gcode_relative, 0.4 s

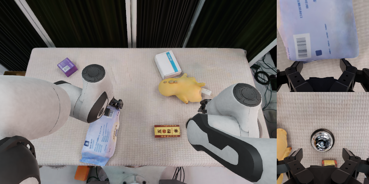R 348 -284 97, 0 0 -100, -100 0 0, 85. L 446 116 26, 0 0 -100, 27 96 0, 79. Camera 192 -3 845, 36 -2 -93, -1 -100 2

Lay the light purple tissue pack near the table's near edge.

T1 G91 G1 X0.0 Y0.3 Z-40.7 A0.0 B0.0 C0.0 S85.0
T2 G91 G1 X12.7 Y7.2 Z48.2 A0.3 B0.3 C2.8 S79.3
